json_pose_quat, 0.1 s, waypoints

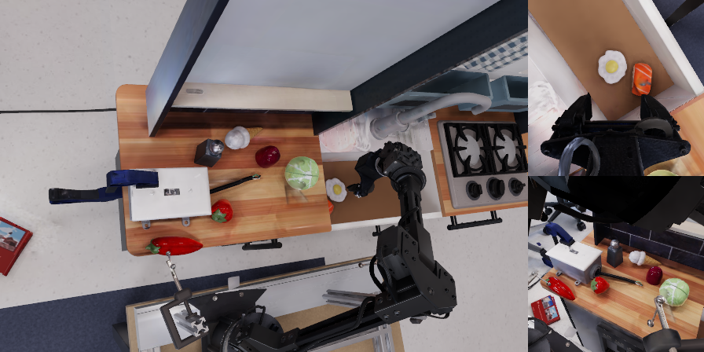R 260 -287 146, -4 -18 -98, -83 55 -7, 52. Camera 158 247 800, 15 -43 -89, -10 -90 42
{"arm": {"position": [0.260, -0.287, 0.146], "rotation": [0.059, 0.471, -0.877, 0.069], "gripper": 0.052}}

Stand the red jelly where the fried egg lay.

{"arm": {"position": [0.273, -0.237, 0.182], "rotation": [0.039, 0.404, -0.912, 0.054], "gripper": 0.054}}
